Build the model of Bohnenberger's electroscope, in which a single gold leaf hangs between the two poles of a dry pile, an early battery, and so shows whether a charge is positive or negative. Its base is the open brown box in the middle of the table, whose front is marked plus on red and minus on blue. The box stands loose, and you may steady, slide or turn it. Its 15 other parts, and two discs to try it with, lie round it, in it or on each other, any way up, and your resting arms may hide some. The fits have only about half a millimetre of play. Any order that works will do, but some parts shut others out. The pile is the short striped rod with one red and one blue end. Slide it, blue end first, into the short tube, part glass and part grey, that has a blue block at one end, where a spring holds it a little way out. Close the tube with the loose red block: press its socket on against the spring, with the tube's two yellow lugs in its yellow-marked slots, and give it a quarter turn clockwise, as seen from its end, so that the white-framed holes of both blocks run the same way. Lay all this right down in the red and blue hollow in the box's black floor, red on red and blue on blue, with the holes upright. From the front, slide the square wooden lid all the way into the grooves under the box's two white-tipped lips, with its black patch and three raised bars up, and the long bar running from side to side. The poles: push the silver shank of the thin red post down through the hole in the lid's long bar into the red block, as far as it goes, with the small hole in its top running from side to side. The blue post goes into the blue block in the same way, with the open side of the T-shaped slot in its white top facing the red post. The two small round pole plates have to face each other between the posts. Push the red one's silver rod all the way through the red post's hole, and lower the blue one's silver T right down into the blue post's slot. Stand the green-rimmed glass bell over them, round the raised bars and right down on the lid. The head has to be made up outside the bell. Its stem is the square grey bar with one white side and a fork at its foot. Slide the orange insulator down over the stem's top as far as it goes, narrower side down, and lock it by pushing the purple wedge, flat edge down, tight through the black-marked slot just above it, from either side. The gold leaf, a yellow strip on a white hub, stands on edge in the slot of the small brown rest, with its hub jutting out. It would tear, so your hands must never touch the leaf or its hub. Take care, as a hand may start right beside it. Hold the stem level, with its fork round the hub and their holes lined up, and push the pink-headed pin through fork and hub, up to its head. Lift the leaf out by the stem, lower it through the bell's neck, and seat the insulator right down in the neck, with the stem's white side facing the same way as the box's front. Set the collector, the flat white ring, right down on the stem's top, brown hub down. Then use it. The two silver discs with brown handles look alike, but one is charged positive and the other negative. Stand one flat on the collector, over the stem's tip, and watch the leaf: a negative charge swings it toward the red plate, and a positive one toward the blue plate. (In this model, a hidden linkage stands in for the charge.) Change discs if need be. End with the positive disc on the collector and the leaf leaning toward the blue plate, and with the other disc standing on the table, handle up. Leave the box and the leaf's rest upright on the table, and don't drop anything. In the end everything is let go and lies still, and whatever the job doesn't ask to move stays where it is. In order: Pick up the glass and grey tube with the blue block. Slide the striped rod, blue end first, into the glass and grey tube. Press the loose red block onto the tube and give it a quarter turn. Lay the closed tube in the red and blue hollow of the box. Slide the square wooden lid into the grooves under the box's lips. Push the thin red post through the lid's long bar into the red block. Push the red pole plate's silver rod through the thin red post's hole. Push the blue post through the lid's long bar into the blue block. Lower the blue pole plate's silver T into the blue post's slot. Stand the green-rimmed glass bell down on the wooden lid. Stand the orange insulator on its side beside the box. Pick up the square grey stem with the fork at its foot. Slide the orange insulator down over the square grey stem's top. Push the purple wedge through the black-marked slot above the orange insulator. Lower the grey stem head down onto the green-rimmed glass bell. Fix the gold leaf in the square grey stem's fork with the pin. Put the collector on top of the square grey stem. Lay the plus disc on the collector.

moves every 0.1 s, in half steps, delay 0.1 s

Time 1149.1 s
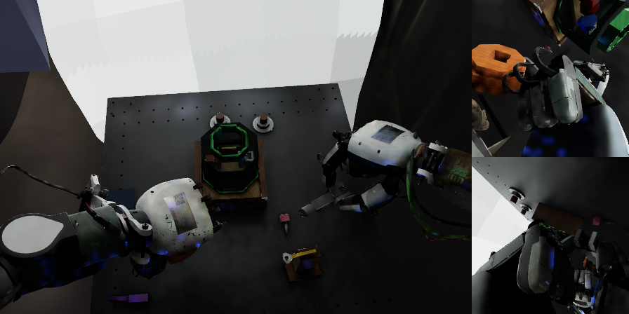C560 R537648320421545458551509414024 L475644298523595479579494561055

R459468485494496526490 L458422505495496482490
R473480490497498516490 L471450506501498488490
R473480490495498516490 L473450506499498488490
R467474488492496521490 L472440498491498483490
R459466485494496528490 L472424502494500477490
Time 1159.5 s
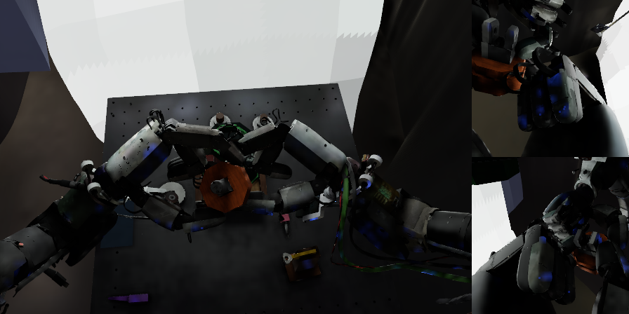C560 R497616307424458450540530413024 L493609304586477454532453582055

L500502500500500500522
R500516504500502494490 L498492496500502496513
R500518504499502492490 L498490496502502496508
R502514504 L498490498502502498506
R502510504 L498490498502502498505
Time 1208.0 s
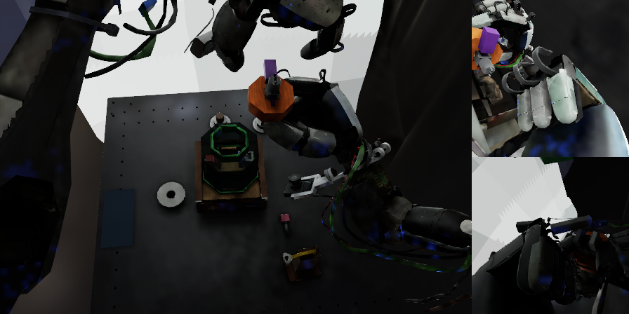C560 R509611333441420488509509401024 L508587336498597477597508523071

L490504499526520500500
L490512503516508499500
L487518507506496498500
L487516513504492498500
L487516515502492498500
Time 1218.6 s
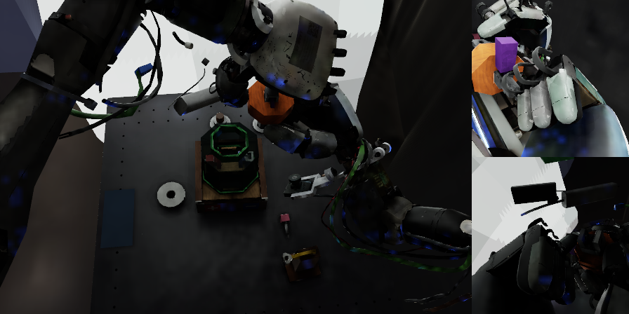C560 R509611333441420488509508401037 L508601332494599491600506504055

R498500498500498500505 L491498517502490500490
R498500498500498500505 L491496517502490500490
R498500498500500500505 L491496517502490498490
R522512500500500500505 L489498519502490498490
R548524504502500500505 L489498517502490498490
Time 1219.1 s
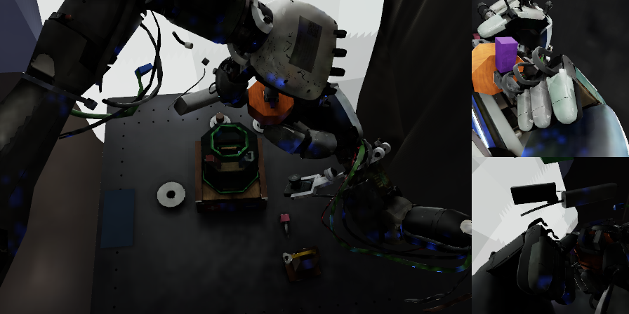C560 R509611333442420488509508401037 L508601332494599491600506505055

R566536505511498491500 L489498519502490500490
R570544503520496479500 L491496517502490498490
R560540500526492474500 L469476514504490498490
R550534500530492472500 L447460510508492499490
R542528499530492472500 L457468507522492502490
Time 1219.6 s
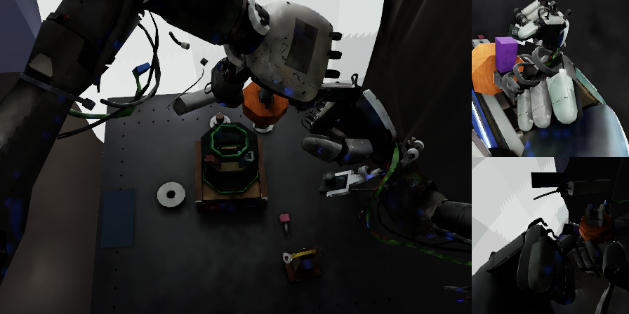C560 R523617333436428474516521403038 L505601332492599492600508504055

R540528497530490474500 L477488506534492506490
R534528497530490474500 L485512519538488507490
R530528498530492472500 L484524531538482507490
R522528496528492474500 L468532550536476505490
R520526495526490476500 L456534559534472504490
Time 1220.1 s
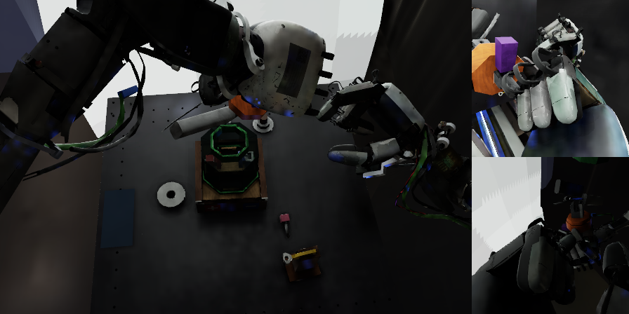C560 R532622331426453452530540414038 L502602334484597517598514511055

R512520497517494483500 L460522547524478500490
R508518497517494483500 L456516547524480500490
R506522494521492482500 L448516554528476502490
R504518496519494485500 L452512549524478502490
R504516498519494483496 L448512548526480502490
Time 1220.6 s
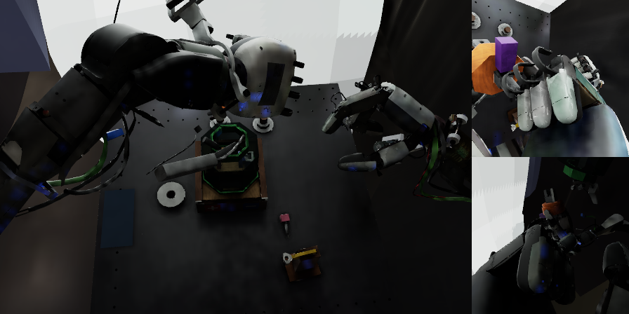C560 R535626330424474440543549424038 L493610344475591534595516528055

R503520492524492480500 L440512554532480502490
R502516496517494485500 L449506544526482502490
R502516496517494483500 L443502540528484502490
R502522494526492478500 L438496548538486505490
R501520492528490476500 L437494543542488507490
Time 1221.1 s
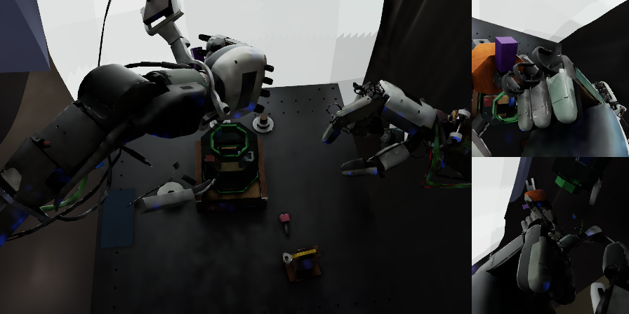C560 R536630328426497433555554437038 L483614352466581548591515540055

R501518492528490476500 L433492535543488509490
R502518494530490476500 L442484524543494509490
R501520492528490476500 L453476519543500509490
R499520490528490476500 L463472509544504507490
R499520490528490476500 L470470502543510509490
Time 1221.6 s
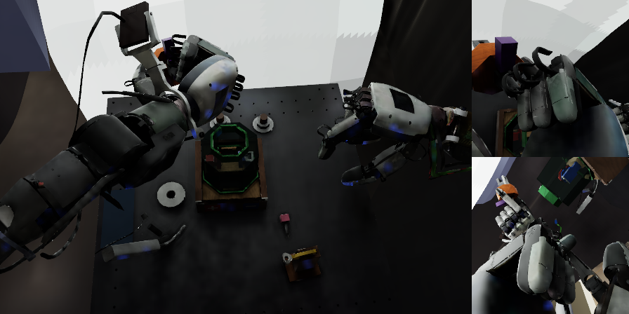C560 R536635325435529429572555457038 L472614357457557569588510546055

R499518490528490478495 L483468489541516509490
R497518492528490478495 L489468481540516507490
R493520489528490476500 L496470470536518505490
R491520489528490476500 L501476464532520502490
R485518487528490476500 L509470455534526506490
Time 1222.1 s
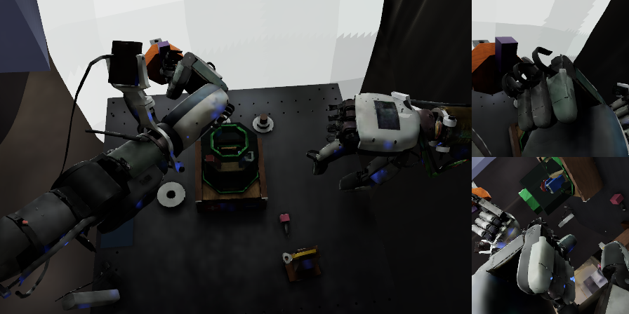C560 R535641323453561436587546480035 L472609352467527590594508532055

R481518487528490476500 L514472449532528504490
R477518486528490478500 L520476441528530504490
R473518486528490478500 L523478438524532504490
R481512491519494485500 L511482459516522501490
R479510490517494487500 L511484457514520499490
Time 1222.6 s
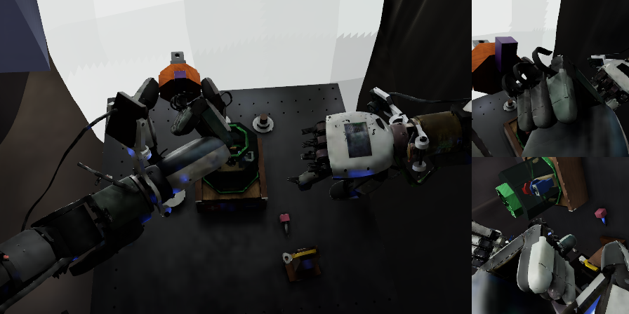C560 R530645320469580448594533495035 L479608339487509599599510512055

R477516492521492482500 L520484445514526501490
R477512492519492485500 L518486449512526501490
R471510490519492487500 L518490445510526499490
R469516490521492484500 L519490439510528499490
R469514490521492484500 L514492445510526499490
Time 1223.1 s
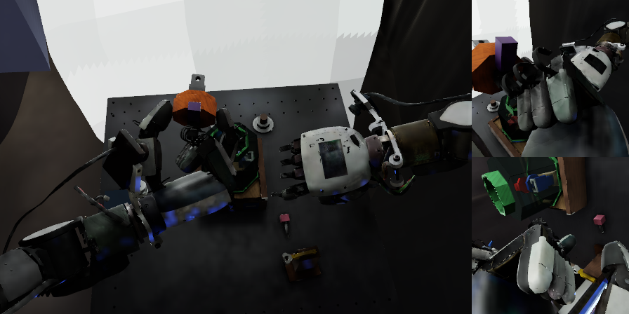C560 R526648318483590460598520505035 L484608327506502600599512494055

R467514490521492486500 L517496439506528498490
R467518490521492484500 L517498433504530498490
R469520488519492485500 L515498437504528498490
R475528490513494493500 L515500437502530498490
R484538493506498496500 L513504433502532498490
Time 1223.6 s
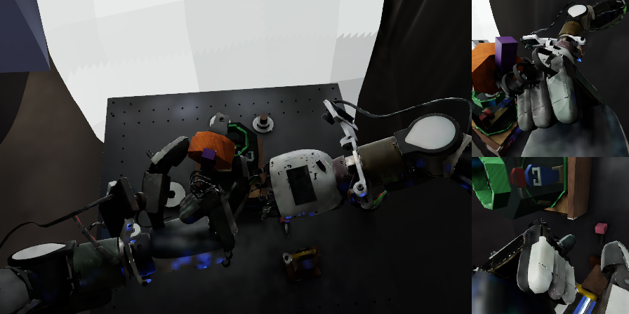C560 R518652316497597476599506514035 L490610311530499595594515471055

R494542496502500496500 L511504437500528498490
R496528498 L507508436498528498490
R498512500 L505510432496532498490
R498504502 L505508438496528498490
L500514440494528498490
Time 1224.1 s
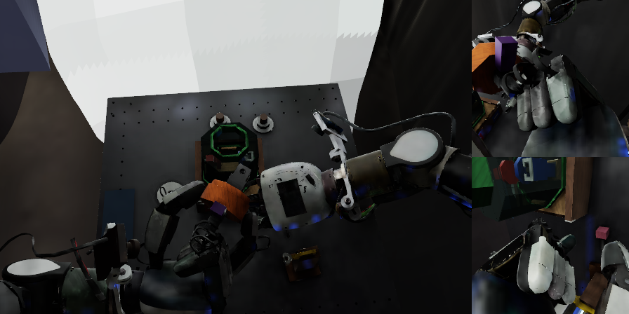C560 R518658316499597476599505514035 L493614297550500587586515451055

L497522438490532497490
L496520446492528499490
L495536464490524499490
L494552473488524499490
L494558475488524499490
